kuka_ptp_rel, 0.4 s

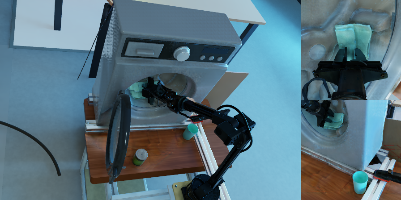R joints 22 9 25 -33 11 -46, 390 133 163, 72 14 -68, -67 -8 -73, 14. Camera -203 497 918, 54 -37 -75, -21 -93 31

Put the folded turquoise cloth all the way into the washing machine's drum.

PTP_REL {A1 -0.05, A2 0.14, A3 -0.48, A4 0.90, A5 0.45, A6 -1.23}
GRIP(27.3)
